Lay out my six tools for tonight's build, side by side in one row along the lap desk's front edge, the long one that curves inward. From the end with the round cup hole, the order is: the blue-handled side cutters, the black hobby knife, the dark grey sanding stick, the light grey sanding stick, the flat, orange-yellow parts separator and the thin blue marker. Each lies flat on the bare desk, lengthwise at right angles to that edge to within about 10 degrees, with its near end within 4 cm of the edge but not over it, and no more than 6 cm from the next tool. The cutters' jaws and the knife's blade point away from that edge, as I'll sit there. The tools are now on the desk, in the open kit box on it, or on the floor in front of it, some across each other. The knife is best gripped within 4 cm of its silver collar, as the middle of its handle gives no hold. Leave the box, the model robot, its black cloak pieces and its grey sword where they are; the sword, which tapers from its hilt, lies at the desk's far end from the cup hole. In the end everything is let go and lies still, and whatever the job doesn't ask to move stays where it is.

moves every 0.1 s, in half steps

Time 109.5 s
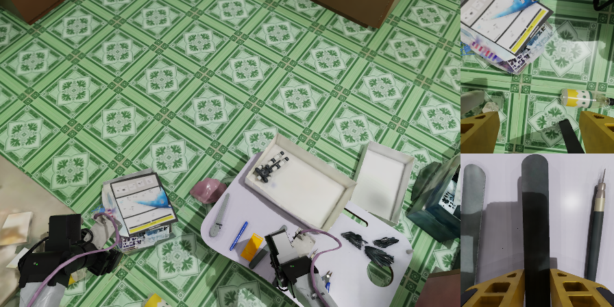C565 R544759283517595528583501444018 L417730287516594530588500452059

R532526526509508491500
R525524518507506490500
R521522512507504490500
R522522506505502490500
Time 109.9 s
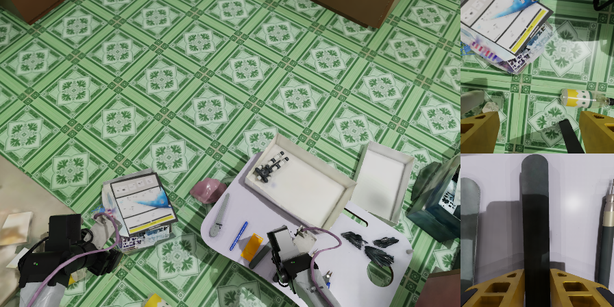C565 R545763286517594529582503442018 L417730287516594530588500452059

R522520504505502490500
R522520506505502490500
R520522505505502490500
R520518503503502490500
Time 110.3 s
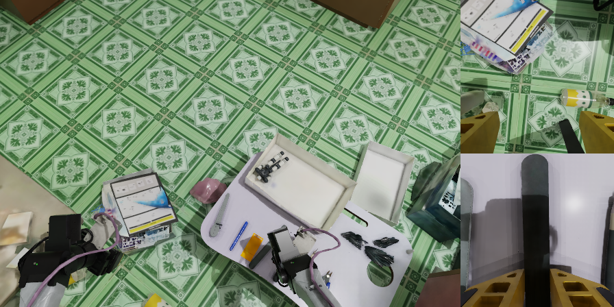C565 R545765286517594529581503442018 L417730287516594530588500452059

R520512501503502490500
R520506501503502490500
R520506499503502490500
R520506499503502490500
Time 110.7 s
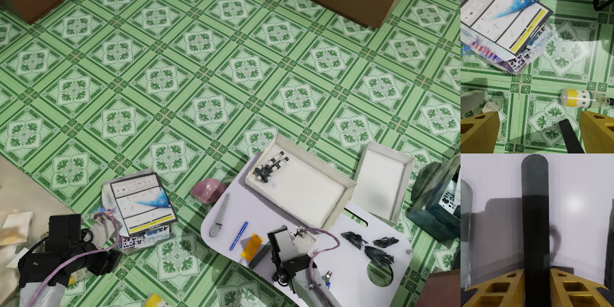C565 R546766287517594530581504442018 L417730287516594530588500452059

R520506498501502490500
R518504499501502490500
R512502499501500492500
R508500499
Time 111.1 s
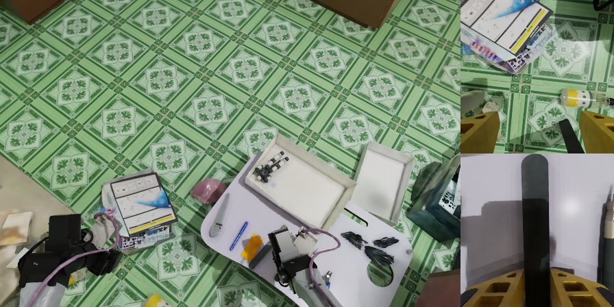C565 R547767287521593530581501441018 L417730287516594530588500452059

R504500498
hold
hold
hold
hold
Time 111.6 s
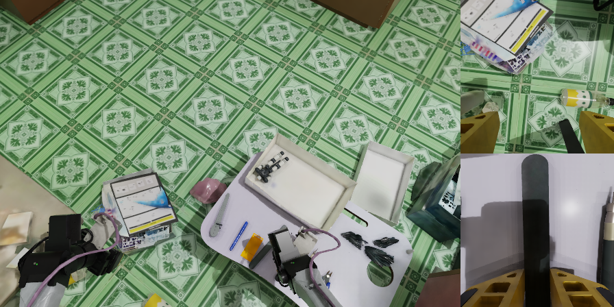C565 R548767287521593531581501441018 L417730287516594530588500452059

R502500498500500498515
R502500498500500500515
R498500498500500502509
R492500497
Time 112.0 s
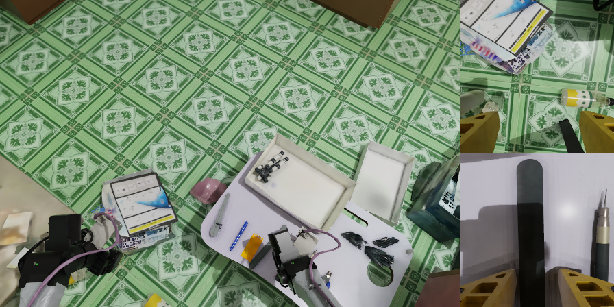C565 R549766287524592531581499441032 L417730287516594530588500452059

R492500499
R492502497
R492492499
R492484499
R492468499
R492452501
R485436509502502504500
R478420522506504504500
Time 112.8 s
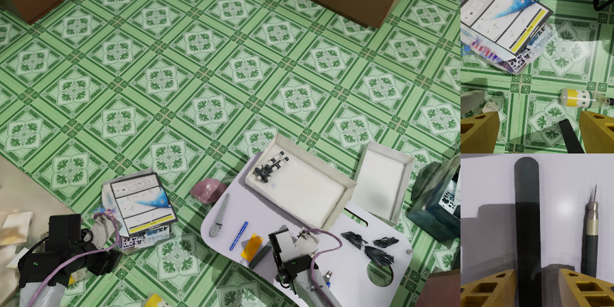C565 R549763286524593529581498441032 L417730287516594530588500452060

R459426539508510503508
R451440540508514503508
R447458538506514500500
R470484520500512496500
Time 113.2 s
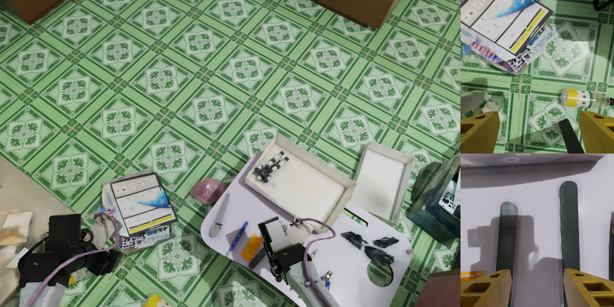C565 R541755293522592532579503439040 L417730287516594530588500452060

R483498513498514494500
R485498515500512494500
R478494522504512496500
R478492524504510496500
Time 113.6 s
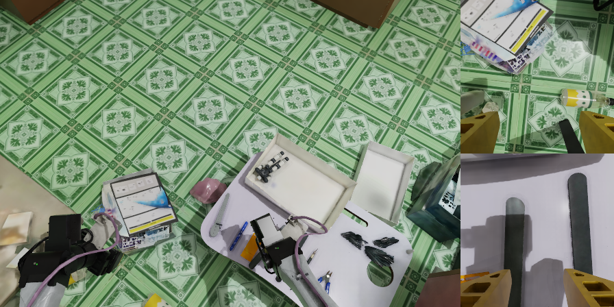C565 R538756294524593529577500436040 L417730287516594530588500452060

R482492523504510496500
R484492521504508496500
R485492519504508496500
R485492519504508496500
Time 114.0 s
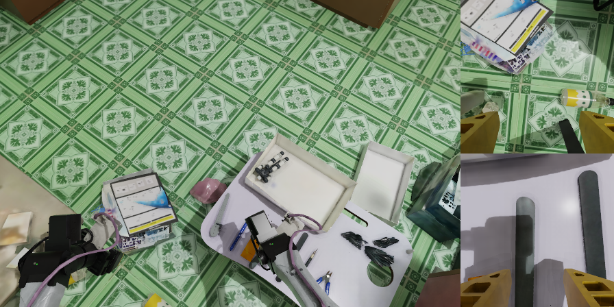C565 R535756296525592529575500434040 L417730287516594530588500452060

R485492519504506496500
R491492515504506496500
R495492512504504496500
R497490510504504496500
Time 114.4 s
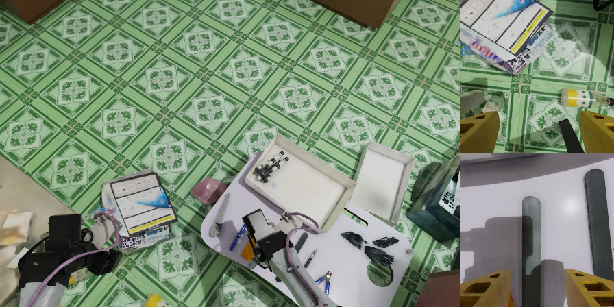C565 R534757297525592529574500433040 L417730287516594530588500452060

R497490510504504496500
R497490510504504496500
R497490510504504496500
R497492510
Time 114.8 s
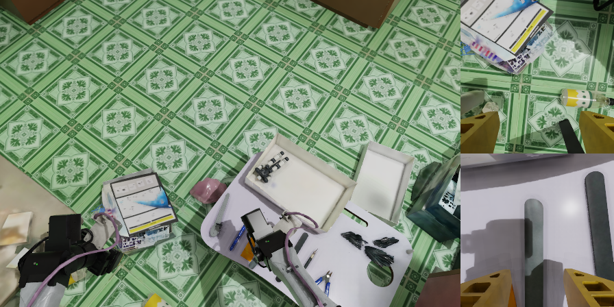C565 R534756298526592530574501432040 L417730287516594530588500452060

R500496506
hold
hold
hold
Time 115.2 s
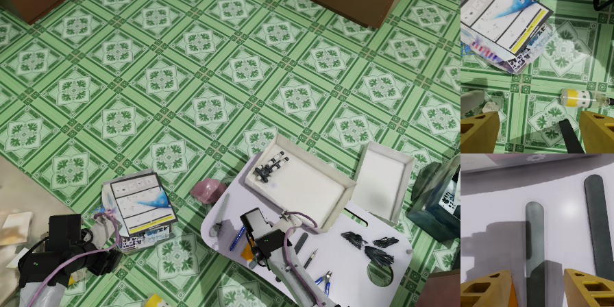C565 R534756298528591530573500432040 L417730287516594530588500452060

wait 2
R498520502
R496540502500498502500
R496552502
R498556498
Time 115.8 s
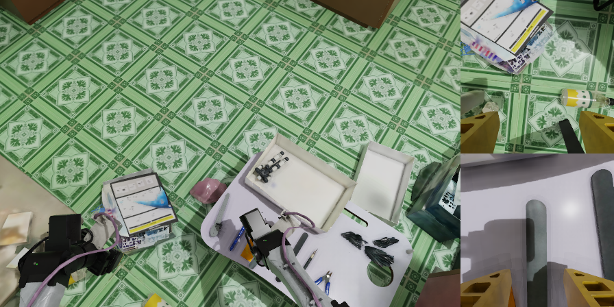C565 R534760298528591530573500432040 L417730287516594530588500452060

R498546498
R496536502
R496528502
R498524500
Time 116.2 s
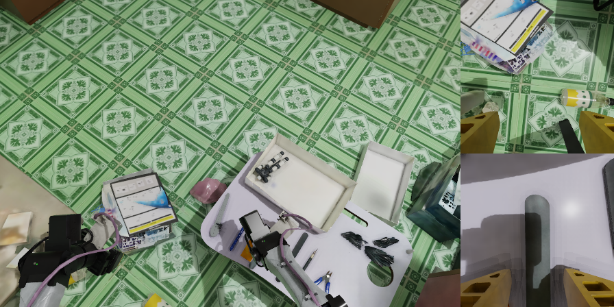C565 R534765299528591530573500432040 L417730287516594530588500452060

R498524494
R501524490
R501520490498498500495
R501516492498498500495
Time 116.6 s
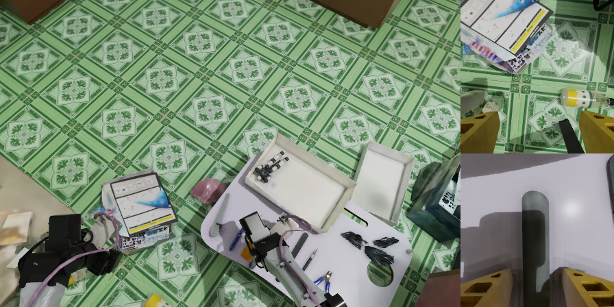C565 R534766298528591530573501432037 L417730287516594530588500452060

R500512494500498500495
R500510494500498502495
R500510494500498500495
R501510492498498502495
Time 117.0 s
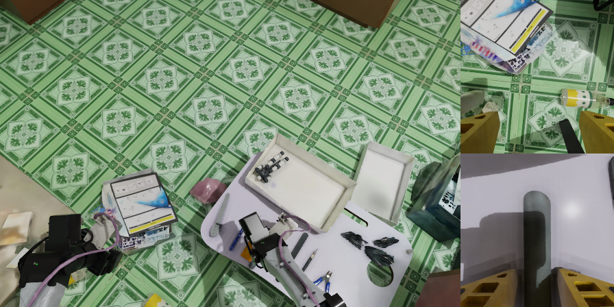C565 R534767299528591531573501432030 L417730287516594530588500452060

R503510490498498502495
R503510490496498502495
R501512490496498502495
R498510494496498504495
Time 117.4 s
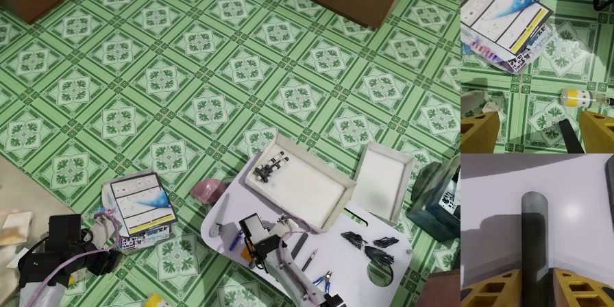C565 R534767298529590532573501432023 L417730287516594530588500452060

R498510494496500504495
R496510494494500504495
R496510494494498504495
R496510494494498504495
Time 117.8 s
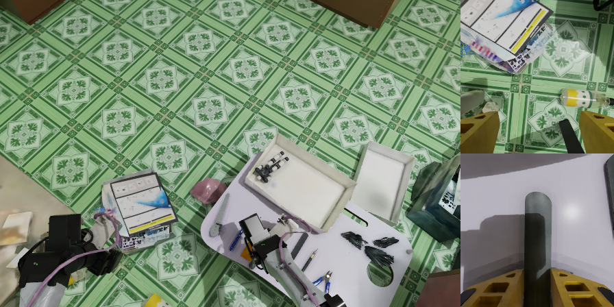C565 R534767298529590532573501432019 L417730287516594530588500452060

R494510496496498504495
R494508496496498504508
R494510496
R496502498
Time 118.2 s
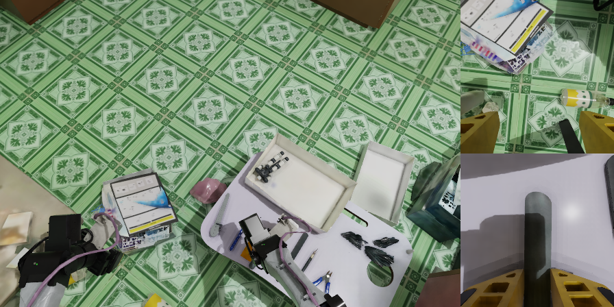C565 R534767298529590532574501432019 L417730287516594530588500452060

R494494500
R498486502496494504500
R504480502496490504500
R512480505498484502500
R520480505498482502500
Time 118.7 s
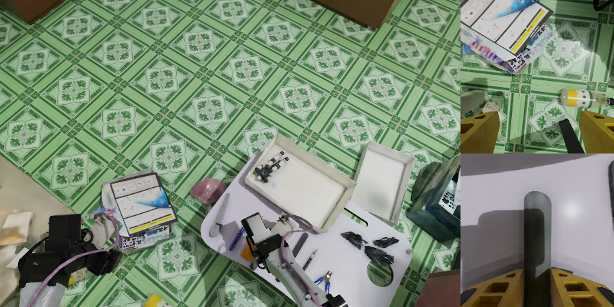C565 R534767298527591531576500435019 L417730287516594530588500452060

R521480508500484500500
R521484510502486500500
R523488510504488498500
R525492510504488496500
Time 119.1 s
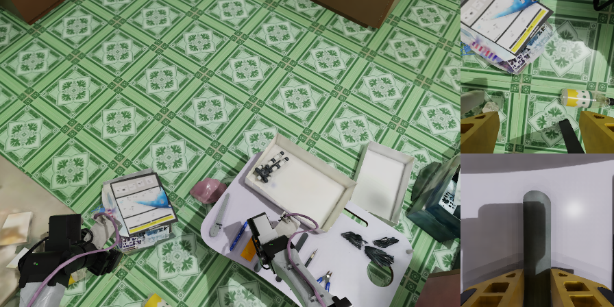C565 R536767298521592532581501441019 L417730287516594530588500452060

R523492510504492496500
R521496510504496494500
R519500507504498494500
R520502505502500494500
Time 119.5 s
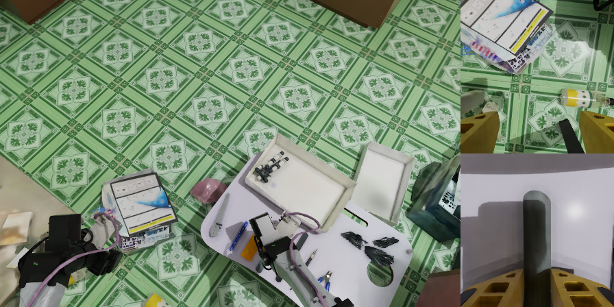C565 R536767298520592533583502444019 L417730287516594530588500452060

R520502505502502494500
R520500505502504494500
R520500505502504494500
R520500505502504494500
R520500505502504494500
R520500505502504494500
R520500505502504496500
R520500505502504494500
R520502505502504494500
R520500505502504494500
R520500505502504496500
R520500505502504496500
R521494508502504496500
R523488510502504494500
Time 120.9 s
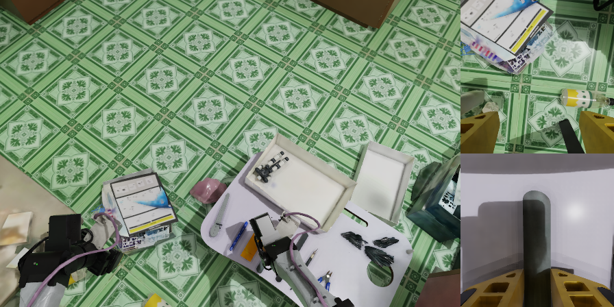C565 R536767298520592533584502445019 L417730287516594530588500452060

R523488510502504494500
R521488510502504494500
R517492509504504494500
R513494509504502496500
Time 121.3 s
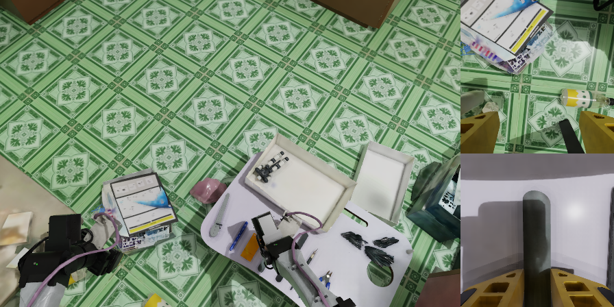C565 R538767299520592533583502445019 L417730287516594530588500452060

R514498507504502496500
R514500505502502494500
R514500505502504494500
R514500505502504494500
R514500505502504494500
R514500505502504494500
R514500507502504494500
R514500507502504494500
R514500505502504494500
R514500507502504496500
R514500507502504494500
R514500507502504494500
R514500507502504494500
R514500505502504494500
R514500507502504496500
R508500503502504496500
R502500500502504494500
R502500500502504494517
R504500502502504494517
R508500503502504494510
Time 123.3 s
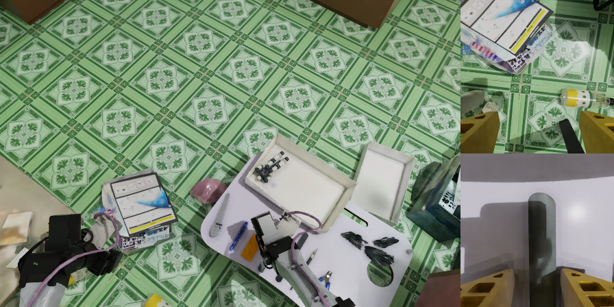C565 R537766300519592534583503445035 L417730287516594530588500452060

R512500499500504494500
R512500499500504494500
R512500499500504494500
R510492499500504494500
R510484499500504494500
R510468499500504494500
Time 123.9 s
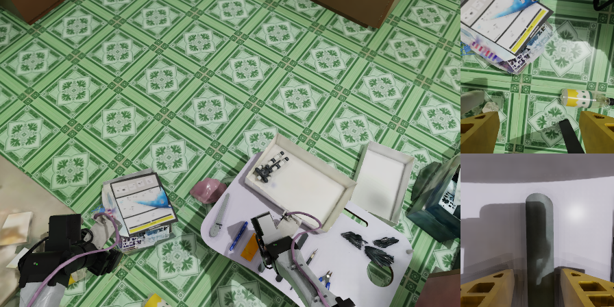C565 R537766299521592533583502444035 L417730287516594530588500452060

R508452501
R506426504
R503402512506502498500
R498374504510502503500
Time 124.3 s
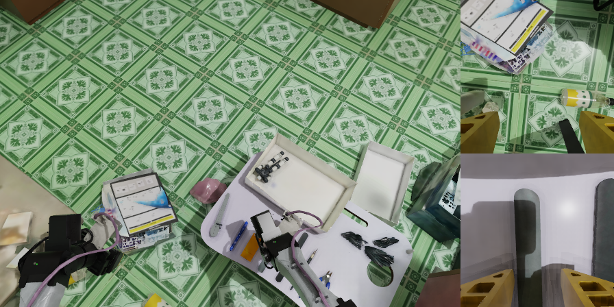C565 R538763297523593528583496444035 L417730287516594530588500452060

R497352488510502505500
R497342460508504507525
R493344437505504508525
R488358413501504508512
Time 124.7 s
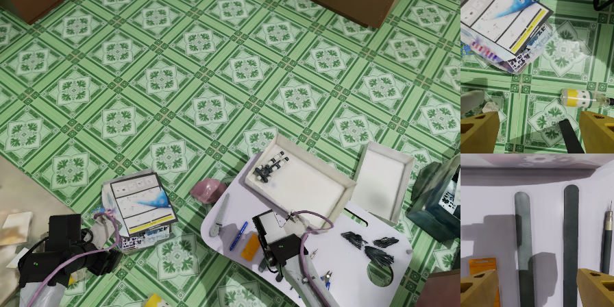C565 R538745292522593528582498442060 L417730287516594530588500452060

R488368399497504510500
R488376393497504510500
R490380391497504510500
R496408421501504510500
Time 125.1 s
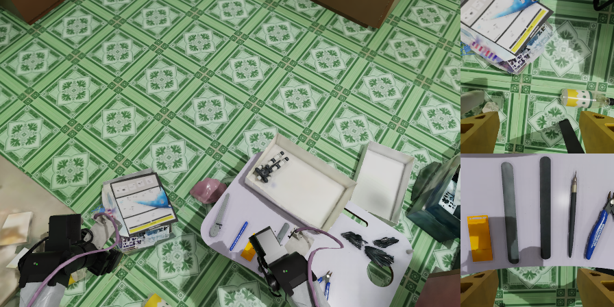C565 R536731276521595524582497442060 L417730287516594530588500452060

R499434454503504508500
R501458480504504506500
R498466494506504506500
R496464500508502507500
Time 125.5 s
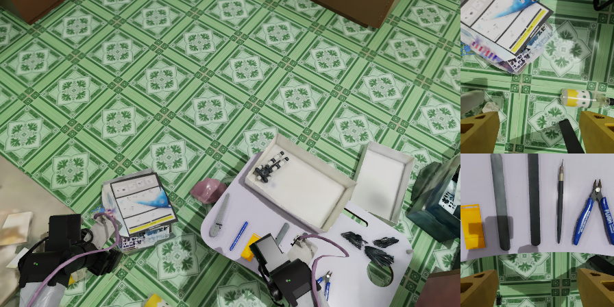C565 R537728272521595522581496441060 L417730287516594530588500452060

R494464504510502507500
R496470502510500507500
R498478500508500505500
R498486498
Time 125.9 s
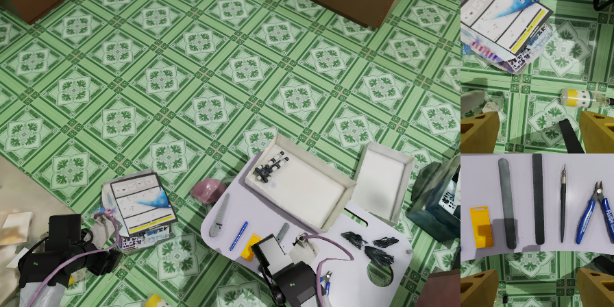C565 R536725273519595525580500440060 L417730287516594530588500452060

R498494500
hold
hold
hold
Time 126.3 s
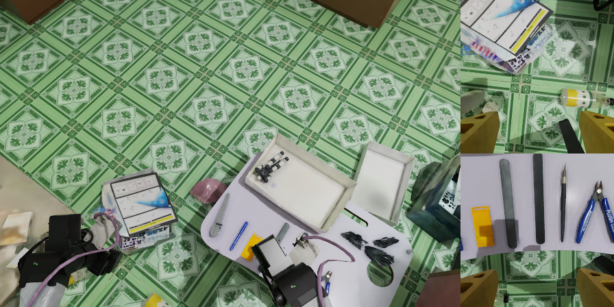C565 R536724272518595525580500440060 L417730287516594530588500452060

hold
hold
hold
hold
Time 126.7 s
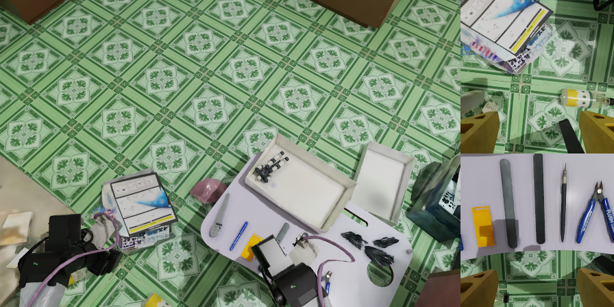C565 R536724272518595525580500440060 L417730287516594530588500452060

hold
hold
hold
hold
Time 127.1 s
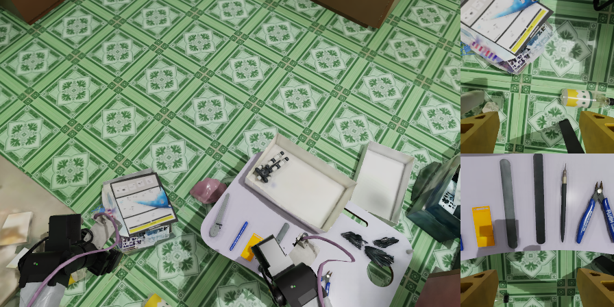C565 R536724272518595525580500440060 L417730287516594530588500452060

done
